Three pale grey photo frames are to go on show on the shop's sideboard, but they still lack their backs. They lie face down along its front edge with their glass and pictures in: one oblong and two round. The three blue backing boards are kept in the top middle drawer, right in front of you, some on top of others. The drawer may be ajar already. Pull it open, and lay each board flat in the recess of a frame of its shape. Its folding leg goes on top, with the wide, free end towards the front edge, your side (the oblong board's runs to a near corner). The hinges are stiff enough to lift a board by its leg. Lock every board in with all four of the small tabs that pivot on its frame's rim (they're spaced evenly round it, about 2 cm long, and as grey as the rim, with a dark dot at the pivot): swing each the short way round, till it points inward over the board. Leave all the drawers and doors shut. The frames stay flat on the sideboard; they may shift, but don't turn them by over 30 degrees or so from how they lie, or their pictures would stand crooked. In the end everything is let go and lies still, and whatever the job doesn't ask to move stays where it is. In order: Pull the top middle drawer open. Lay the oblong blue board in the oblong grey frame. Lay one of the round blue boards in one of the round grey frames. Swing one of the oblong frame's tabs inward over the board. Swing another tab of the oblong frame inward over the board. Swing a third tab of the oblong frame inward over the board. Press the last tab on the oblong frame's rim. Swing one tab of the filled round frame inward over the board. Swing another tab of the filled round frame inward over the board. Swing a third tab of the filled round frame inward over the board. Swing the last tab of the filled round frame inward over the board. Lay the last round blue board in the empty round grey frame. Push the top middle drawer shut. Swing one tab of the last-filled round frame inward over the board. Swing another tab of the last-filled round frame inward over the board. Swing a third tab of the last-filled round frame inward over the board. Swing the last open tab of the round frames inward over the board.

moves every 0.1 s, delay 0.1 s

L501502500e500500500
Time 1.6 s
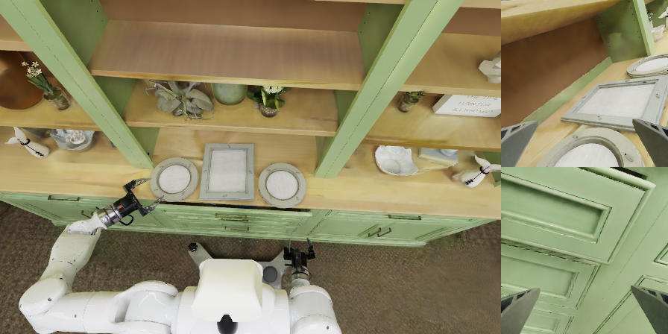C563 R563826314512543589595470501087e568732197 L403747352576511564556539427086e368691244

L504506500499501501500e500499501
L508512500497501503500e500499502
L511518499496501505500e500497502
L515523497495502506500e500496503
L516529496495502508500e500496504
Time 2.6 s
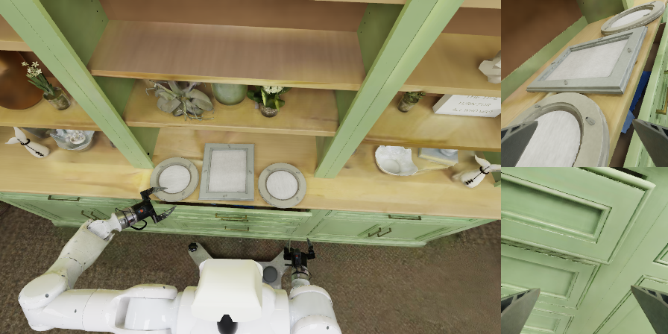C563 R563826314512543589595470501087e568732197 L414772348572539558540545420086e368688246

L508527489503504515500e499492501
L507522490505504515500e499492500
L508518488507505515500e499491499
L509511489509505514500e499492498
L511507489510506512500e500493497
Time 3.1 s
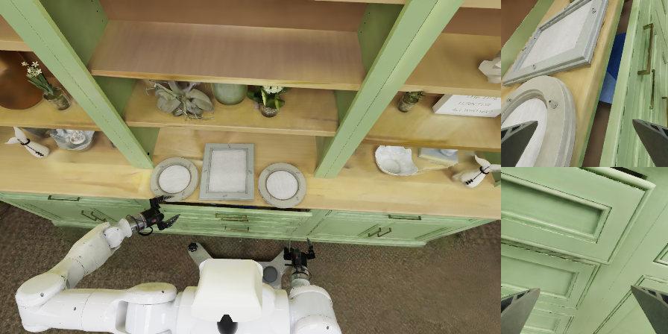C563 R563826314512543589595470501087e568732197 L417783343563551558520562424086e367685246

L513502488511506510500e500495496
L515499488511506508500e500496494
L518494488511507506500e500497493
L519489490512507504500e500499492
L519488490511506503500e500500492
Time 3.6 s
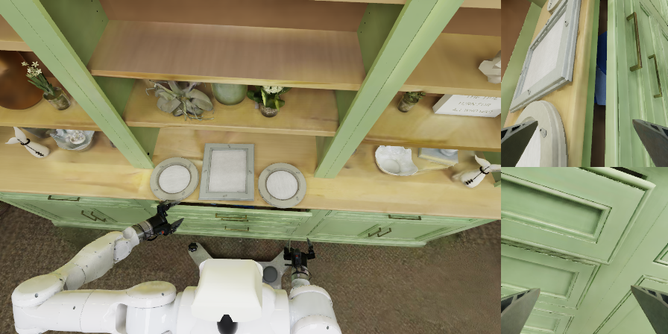C563 R563826314512543589595470501087e568732197 L424781337564546562503579439086e367683245

L518488491510505502500e500501492
L516488493509505501500e500501493
L512491495506503501500e500502494
L507494498504502500500e500501496
L504496499e500501498
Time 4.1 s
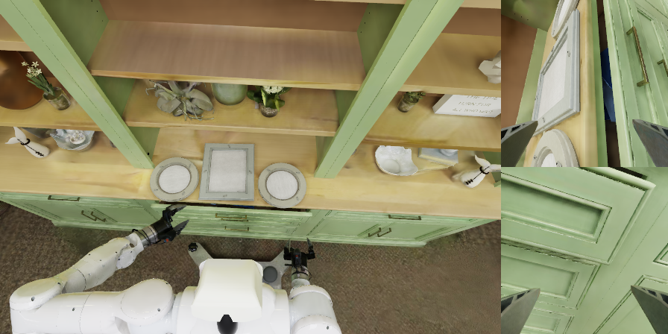C563 R563826314512543589595470501087e568732197 L431777334567539563497586450086e367682243

hold
hold
hold
hold
R499492505497495501500 L509512501500500500460
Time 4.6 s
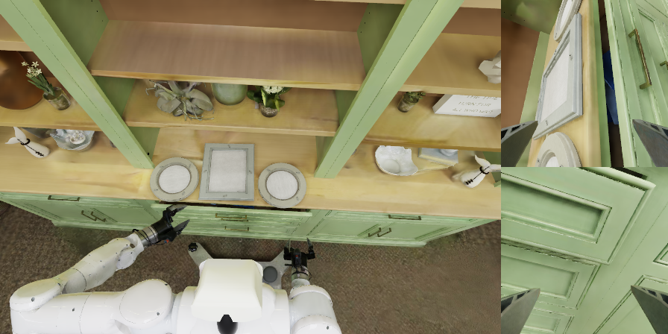C563 R563826314512543589595470501087e570731197 L431776334568538563497587450086e367684244

R498485509494490502500 L518524501500500500460
R501480512495490502500 L521528498499500500460
R499479511495490502500 L521528498498500500479
R498478510494489502500 L522529499499500500491
R499478511495490502500 L521527499
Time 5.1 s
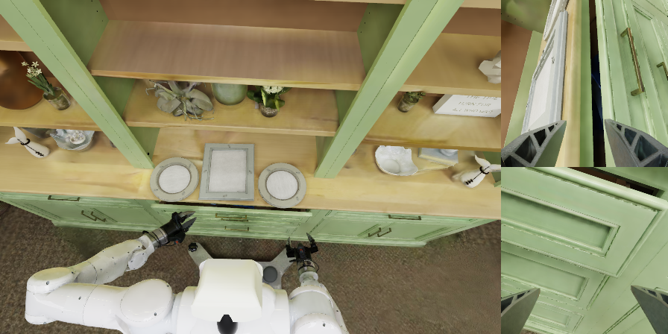C563 R561818318494553584595476521087e581724199 L440788334567538564497587451034e369690253

R499478510495490502500 L521528498
R498478510494489502500 L522529499
R499478510495490501500 L522527498
R499477510495490501500 L522527499
R498477510493489502500 L523529501
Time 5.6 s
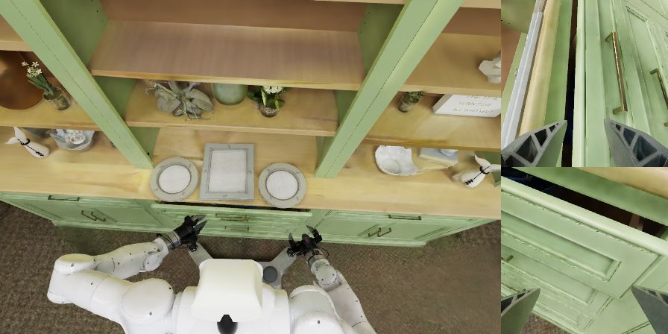C563 R560809322477561576590484540087e593714205 L450801334567538564497587450033e374701263

R499477511494490502500 L523526500
R499477512495490502500 L522526502
R498479510495490502500 L520525504
R499479511496491501500 L520523504
R501486508497494500500 L513515502
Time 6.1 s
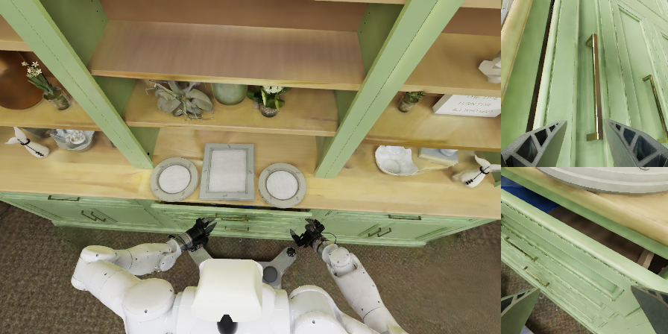C563 R559798326462567563582493557087e601706213 L461814335567539563497587450033e381712270

R501490507498495500500 L510510506
R500491506497495501500 L508507509
R501490507498496501500 L509506509
R502492507498497500500 L507505507
R501494505498497500500 L505505506
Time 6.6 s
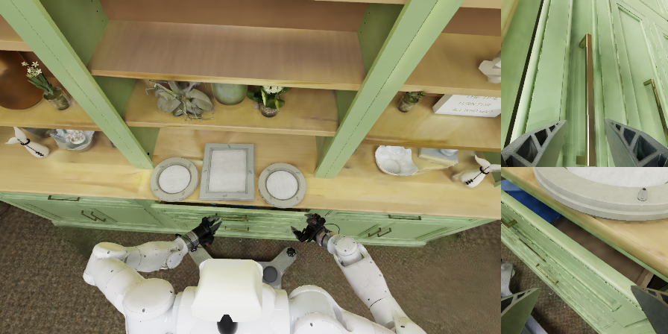C563 R559794329456570557578497563087e604702219 L465817338567539563497587450033e386716273

R500495505 L504504505
R500496503499498500500 L504504504
R500497502498497501500 L505503504
R501496503498498501500 L504503504
R501497503 L503503504
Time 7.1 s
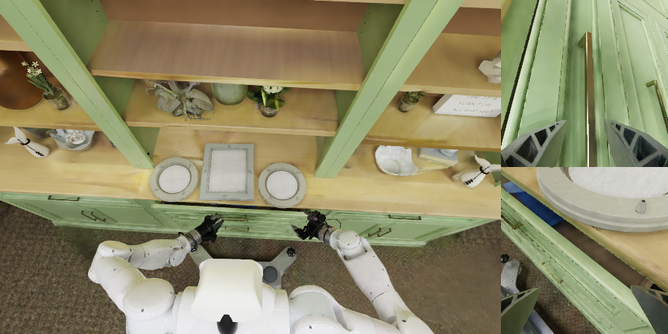C563 R559791331453570553575500566087e606701222 L468818341567538563497587450033e388718274

R500498501 L501502502
hold
hold
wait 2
L500500501499500500467
L500500501499500500467
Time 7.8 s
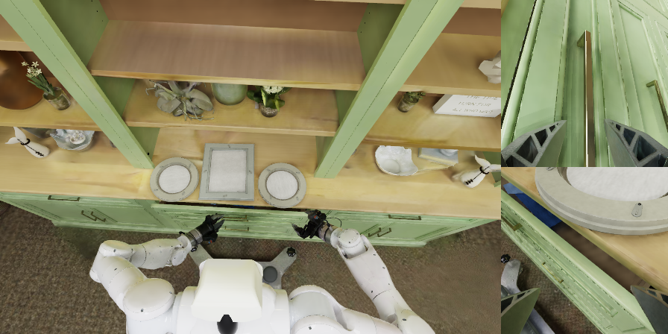C563 R559791331453570553575500566087e606700223 L468819341567539563497586449020e388719275

L500499500500500500480
L500497501501500499492
L500497501501500499492
L500498502500500500492
L500498492
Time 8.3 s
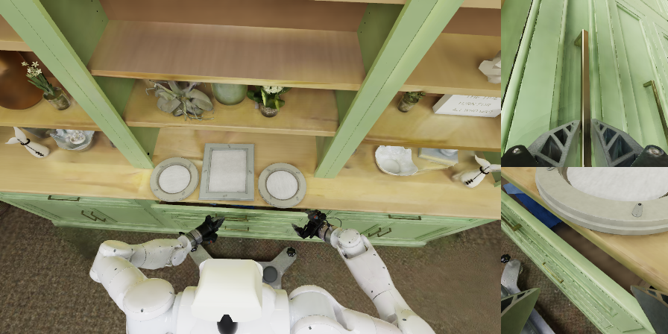C563 R559791331453570553575500566087e606700223 L468820340567540562497586449009e388718274

L500498481
L500498469
L500498464
L500498463
L500498463
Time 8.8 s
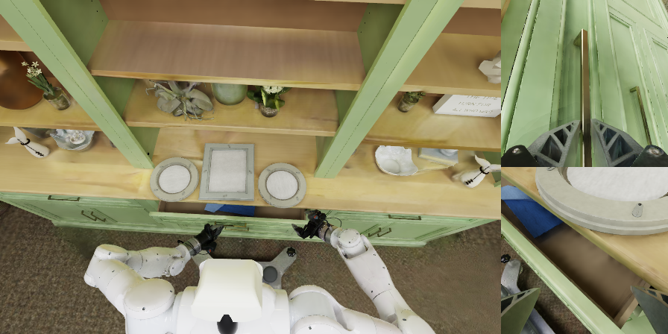C563 R559791331453570553575500566087e606700223 L467820327567540562496586449009e385718270

L500498463
L500498464
L500498463
L500498462
L500498462
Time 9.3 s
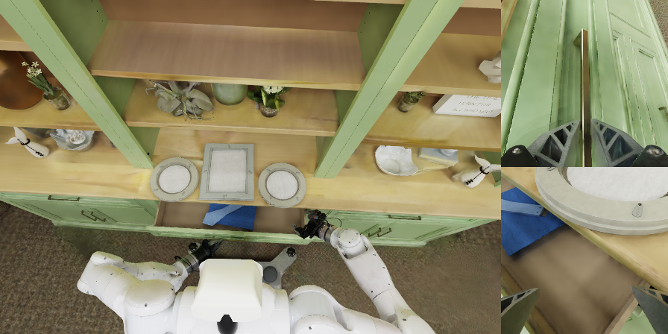C563 R559791331453570553575500566087e606700223 L466820309567540562496586449009e382718265

L500498462
L500498462
L500498462
L500498461
L500498461
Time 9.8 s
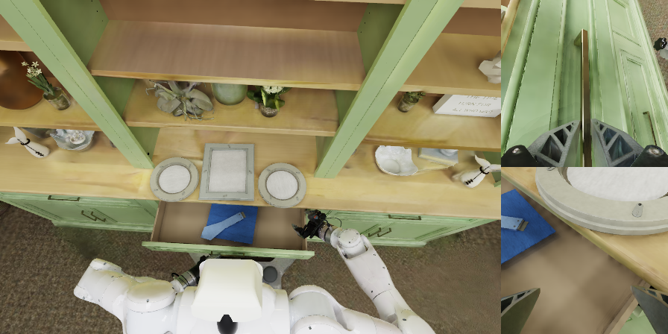C563 R559791331453570553575500566087e606700223 L465820291567540562496586449009e381720260

L500498464
L500498476
L500498482
L500498484
L500498482
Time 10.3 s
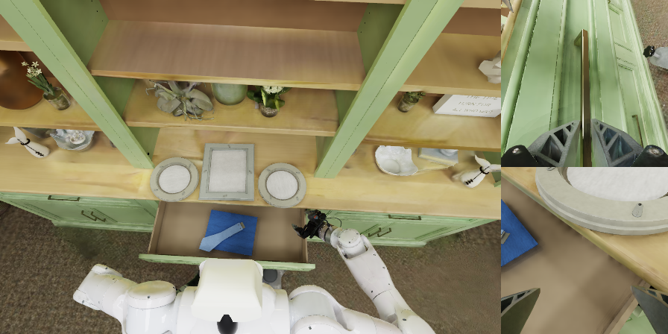C563 R559791331453570553575500566087e606700223 L465820279567540563496586448009e382722256

L500498483
L500498486
L500498489
L500498490
L500498490
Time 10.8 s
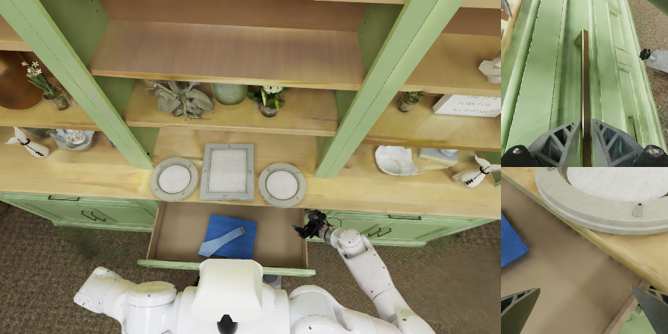C563 R559791331453570553575500566087e606700223 L464820274567540562497586448009e382723254

L500498489
L500498490
L500498493
L501498496
L501498497
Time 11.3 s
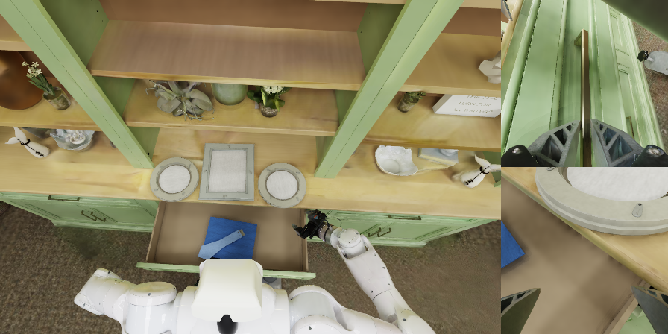C563 R559791331453570553575500566087e606700223 L464820271567540562497586448009e382723253

L500498497
L500498497
L501498497
L501498497
L500498497
L500498497
L501498497
L501498497
L500498498
L500498498
L500497497501500499540
L499497496501500499540
L492496488500501500537
L485494482499500501517
L489478483493497501506
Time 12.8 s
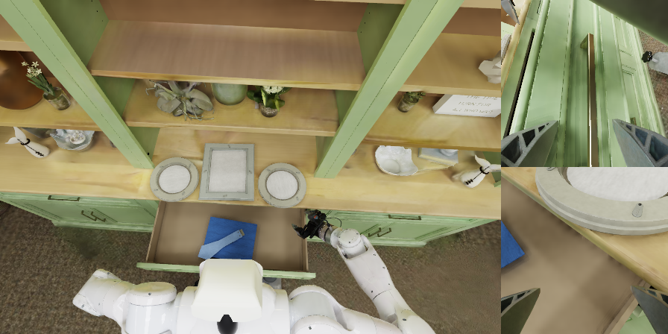C563 R559791331453570553575500566087e606700223 L461816269567538564498587451053e380719252

L497464484487494500500
L500458497485492499500
L500461505484491500500
L501467516485491500500
L503473521484491500500
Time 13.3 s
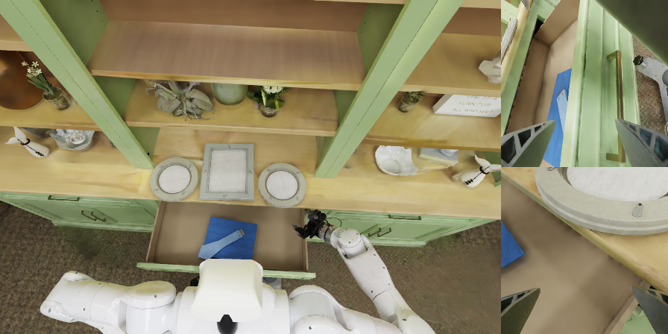C563 R559791331453570553575500566087e606700223 L462798269559553561505572431054e371701248

L503481528484491500500
L505485532485490499500
L506492534486490499500
L507497534485491499500
L509502534485492499500
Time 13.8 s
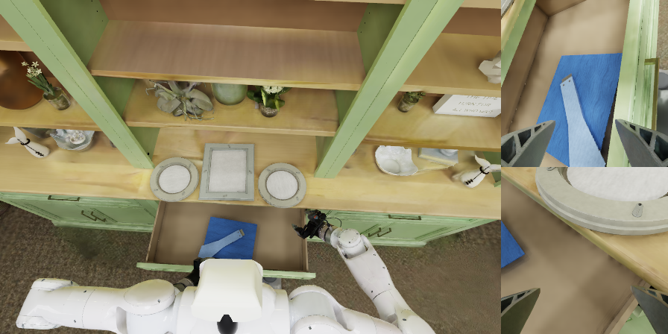C563 R559791331453570553575500566087e606700223 L464793284548570552519550415054e368690247

L510505534486492499500
L513510532486492498500
L514513530486492498500
L512518529485492499500
L513519527485493498500
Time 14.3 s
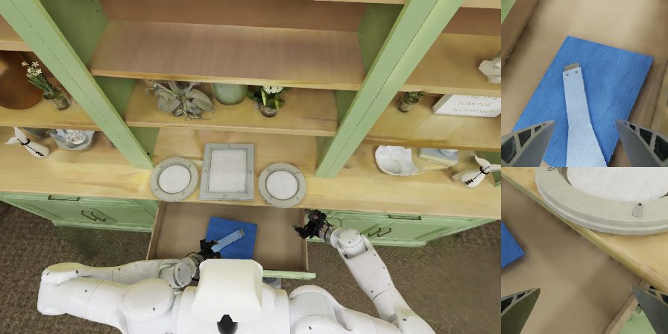C563 R559791331453570553575500566087e606700223 L469799299541583539534526409054e371697257

L509511517492496499500
L508511513493496500500
L508516509489495499500
L509514514490496499500
L505509508494498500500
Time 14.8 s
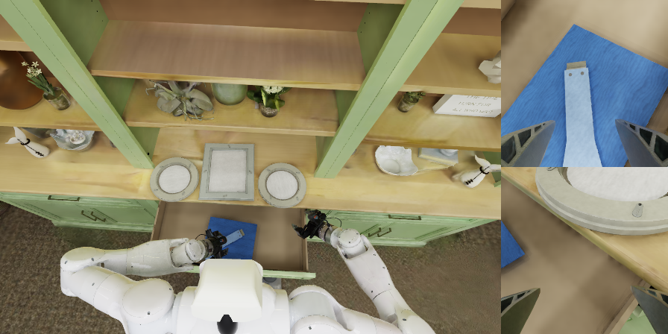C563 R559791331453570553575500566087e606700223 L472805308538588528542511410054e376703267

L506507505495498499500
L505508503494497499500
L504508505495497500500
L504507504495498500500
L504506503495499500500
